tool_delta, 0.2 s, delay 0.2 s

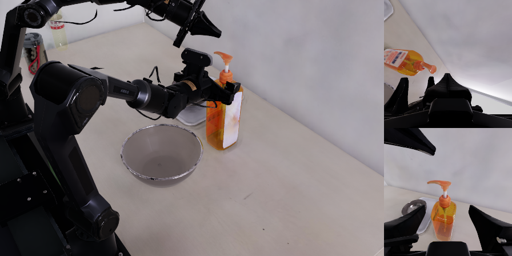R 70 519 835, 58 24 78, 80 0 -59, 102. L 59 410 888, 89 44 -10, 44 -90 -6, 0. Camera 763, 0 63 78, 100 -1 0

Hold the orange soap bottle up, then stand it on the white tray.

R499500501500500500500 L499502501499500500500
